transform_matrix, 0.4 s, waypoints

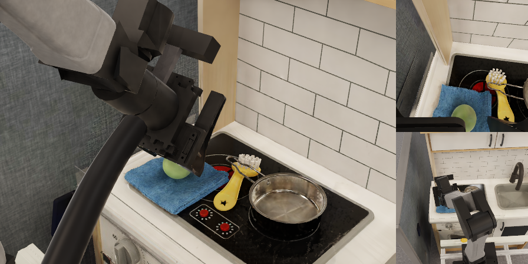R 351 118 44, 68 10 -73, 15 -99 0, 74. Camera -64 -347 502, 59 59 -55, 71 -70 0
matrix: 0.722 0.150 0.675 0.351 0.109 -0.989 0.103 0.118 0.683 -0.001 -0.730 0.044; gripper: 0.074

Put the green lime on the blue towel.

matrix: 0.718 0.153 0.679 0.321 0.112 -0.988 0.104 0.115 0.686 0.001 -0.727 0.116
